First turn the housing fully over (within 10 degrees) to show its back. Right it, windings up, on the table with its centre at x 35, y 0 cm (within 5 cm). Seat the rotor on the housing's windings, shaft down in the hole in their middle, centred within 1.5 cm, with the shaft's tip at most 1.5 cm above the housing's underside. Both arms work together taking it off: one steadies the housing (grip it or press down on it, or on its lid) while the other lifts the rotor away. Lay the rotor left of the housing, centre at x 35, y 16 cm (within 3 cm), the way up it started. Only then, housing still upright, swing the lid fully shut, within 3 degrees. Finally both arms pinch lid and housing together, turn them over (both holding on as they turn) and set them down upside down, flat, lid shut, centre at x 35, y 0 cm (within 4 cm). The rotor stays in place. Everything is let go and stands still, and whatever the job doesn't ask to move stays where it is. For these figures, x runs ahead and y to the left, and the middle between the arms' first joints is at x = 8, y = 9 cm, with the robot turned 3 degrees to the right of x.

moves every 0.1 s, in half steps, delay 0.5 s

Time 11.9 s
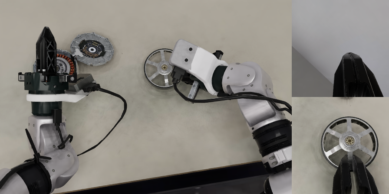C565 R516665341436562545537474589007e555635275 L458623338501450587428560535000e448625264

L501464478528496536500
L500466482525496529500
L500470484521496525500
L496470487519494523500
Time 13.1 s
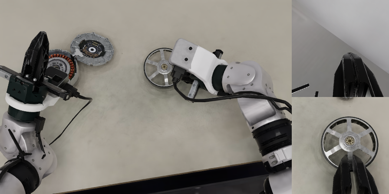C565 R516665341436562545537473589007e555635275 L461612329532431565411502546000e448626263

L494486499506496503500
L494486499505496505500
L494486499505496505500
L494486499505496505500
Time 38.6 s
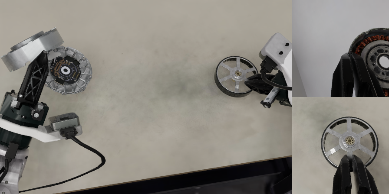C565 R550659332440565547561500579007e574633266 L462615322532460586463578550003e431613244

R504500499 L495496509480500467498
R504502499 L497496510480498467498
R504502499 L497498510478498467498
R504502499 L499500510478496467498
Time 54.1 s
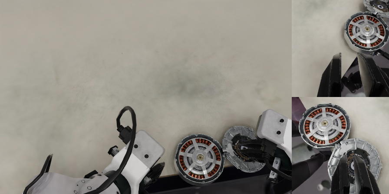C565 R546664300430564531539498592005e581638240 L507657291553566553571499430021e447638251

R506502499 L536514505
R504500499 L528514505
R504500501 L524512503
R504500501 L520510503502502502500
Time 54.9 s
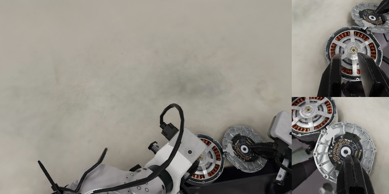C565 R551669302431562536547501588000e580640239 L523663295554566553570500429021e459642257

R504500501 L512504502
R504500501 L506502501
L504500499
L504500499
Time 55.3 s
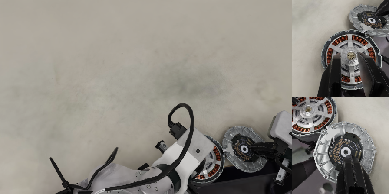C565 R551669302431562536547501588000e580640239 L526664295553566553570501429021e462642258

L504500499
L504500497
L504500497
L504500497
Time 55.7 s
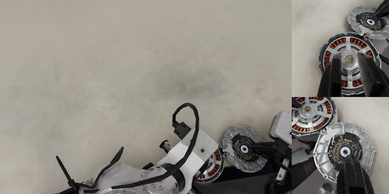C565 R552669302431562537547500588000e580640239 L527664296553566553570501429021e463642258

L506500497
L506500497
L504500497
L504500497
L504500497
R499510504 L506512499
R499520506 L506522499
R498526502498500500500 L504526501
R497528496 L502524498
R497522494496500499500 L502518498
R501524492492502499500 L502516498
R504528486488504497500 L500510498
R504532484486504496500 L500508498
R504530484486504496500 L501508496500502502479
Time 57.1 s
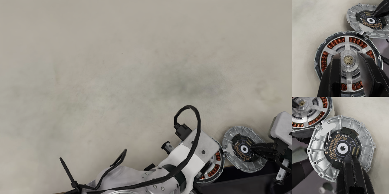C565 R553672302432563537548501588000e579640239 L528667296554566553570501428021e463643258

R504528484486504496500 L499508496500502502479
R506528485488504497500 L501508494498502502488
R506528485488504497500 L499508494498502502488
R506528487488504497500 L499508494498500504488
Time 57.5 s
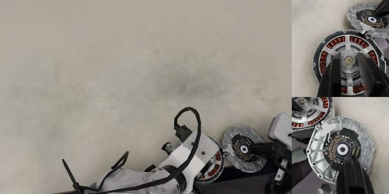C565 R552672303431562537547499588000e579641239 L528668296554565553570501428021e463643257

R504526486488504498500 L501502496
R504526486488504498500 L500498500
R504526486488504497500 L500494500
R504526484488504497500 L500488500
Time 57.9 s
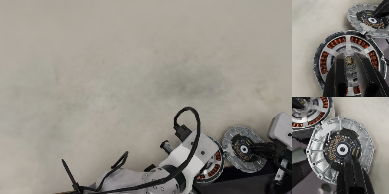C565 R552672303431562537547499588000e579641240 L528668296555564554570501428013e462643257

R504526484488504497500 L502482500
R506528487488504498500 L502486500
R506526487488504498500 L502490500
R504526486488504497500 L502494500
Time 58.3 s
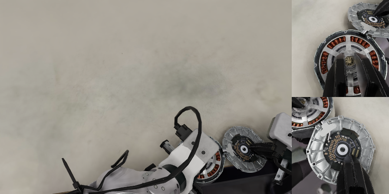C565 R552672303431562537547499588000e579641240 L528668296553566553569502428013e463643258

R504526484488506497500 L502494500
R506526485488506497500 L502496500
R506526487488504497500 L502496500
R504528486488504498500 L502496500
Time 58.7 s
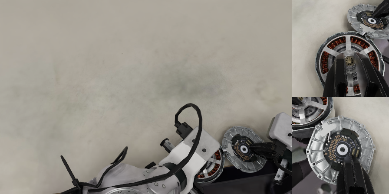C565 R552672303431562537547499588000e579641240 L528667296553566552570501428013e463642259

R504528484488504498500 L502496500
R506526485488504498500 L502496500
R504526484488504498500 L502496500
R504526486488504498500 L502496500
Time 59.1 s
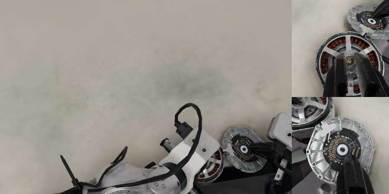C565 R552672303431562537547499588000e579641240 L528667296553566552570501428013e463642259

R504526484486504498500
R504528484486504498500
R504528484486504498500
R504526484488504497500 L502484500
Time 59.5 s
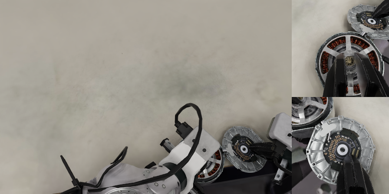C565 R552672303431562537547499588000e579641240 L528667296553566553570501428013e463642259

R506526485488504497500 L500472500
R506526487488504497500 L487454504507500493490
R506526487488504497500 L473446507510500485490
R506526485488504497500 L450460510512498483490
R506526485488504497500 L436480512512496483490
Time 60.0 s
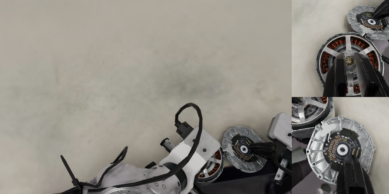C565 R552672303431562537547499588000e579641240 L528666296553566553570501428013e463642259

R506526487488504497500 L432492514512496487490
R506526487488504497500 L432494516512496487490
R506526485488504497500 L432498514511498489490
R506526485488504497500 L430502511511498491490
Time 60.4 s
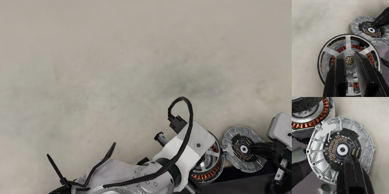C565 R552672303431562537547499588000e579641240 L524659298555562556570502429013e460641258

R506526487488504497500 L430504509511498493490
R506526487488504497500 L427506507509496493490
R506526485488504497500 L429510505509496493490
R501512492494504499500 L425514505511494495490
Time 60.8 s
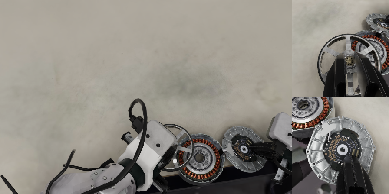C565 R552672303431562537547499588000e579641240 L512659299558556560572499431013e448639250

R498498502500502500500 L425518503510494497490
R496498501500500502500 L439514502508496499490
R496490499 L453512502508496501490
R498478498 L460514499506496501490
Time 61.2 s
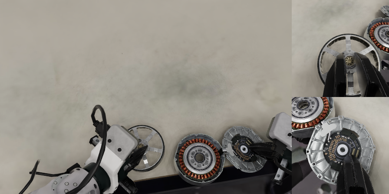C565 R552672303431562537547499588000e579641240 L499662299558552563574499432013e439636239

R501474496494508513500 L466518498504494502490
R501474492488514529500 L476516499503494504490
R500478488485520540500 L486510500503496504490
R502480486485522542500 L492506499
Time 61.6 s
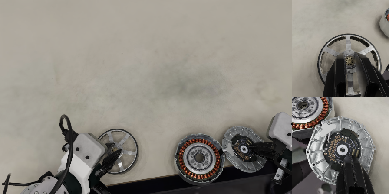C565 R552672303431562537548500588000e579641240 L488665299558548566576499435013e436633231

R504480482485522542500 L494504497500500500516
R506478483484520544500 L496506498500500500516
R507482479484520544500 L494506497500500502512
R507484479484522544500 L495508495
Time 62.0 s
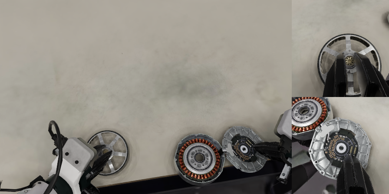C565 R554670302430560539553507585000e580640238 L484668299555547569578500437013e436633228

R507486477482522544500 L489494489
R505486476484520544500 L486480484
R503490476485520542514 L479460477e483468476
R501492480485518538507e497500475 L479450477e483462474
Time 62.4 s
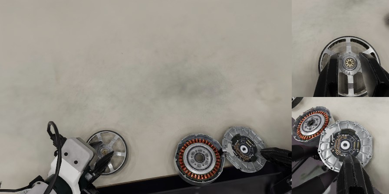C565 R556668299423547544560528575000e578641235 L484667300555545570578501438026e436633228

R498492486490514531500e500496482 L482456482
R496496487488514533505 L489476491
R494498485485516536508 L495494493
R492502483483520542514 L495504495
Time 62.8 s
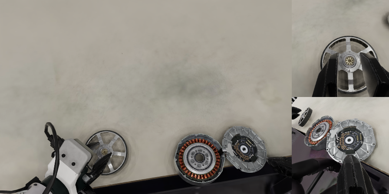C565 R558667295421534550561549562002e577642231 L482665298555546570578503437027e435631227

R492502483483522542510 L495506495
R490504487483520542514 L493508495
R489504489483520542510 L493506495
R487506490483520540514 L495506495
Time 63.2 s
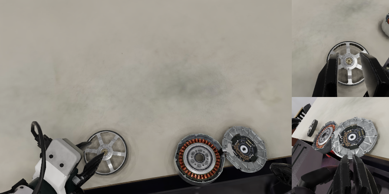C565 R559667292421525556556564552009e576643227 L480658296555545570578503438027e433626224

R485506492483518538510 L495506495
R487502494488514531506 L495508495
R486502498489512527506 L495508495
R486504498489512527506 L493508495
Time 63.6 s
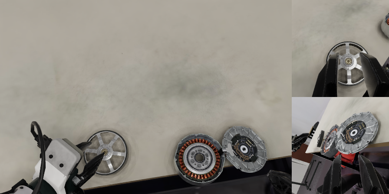C565 R558669289424514563546581537027e573644224 L480658296555545570578503438027e433626224

R484506500488512529500 L495508495
R486502498493508523500 L495508495
R490498499496504514500 L493508495
R492494499499502508500 L495508495
